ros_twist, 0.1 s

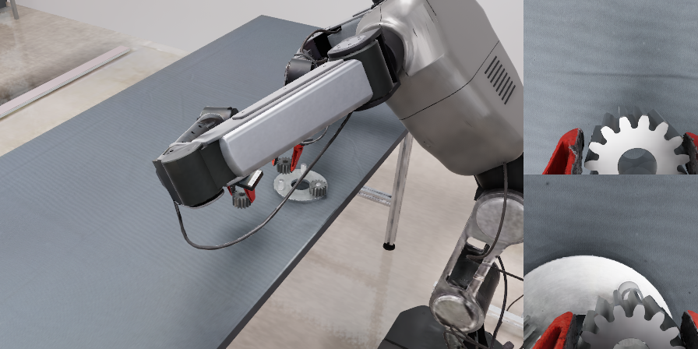R 239 75 81, 0 34 -94, 100 -1 -1, 42. L 244 259 102, 1 -32 -95, -100 -3 0, 42. Camera -337 1118 874, 43 -70 -57, -85 -53 0

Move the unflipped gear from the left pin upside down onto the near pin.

right_twist: {linear: {x: -0.020, y: -0.226, z: 0.037}, angular: {x: 0.00, y: 0.00, z: 0.00}}
right_gripper: {position: 0.027}
left_twist: {linear: {x: 0.014, y: -0.224, z: -0.053}, angular: {x: 0.01, y: -0.02, z: -0.01}}
left_gripper: {position: 0.028}
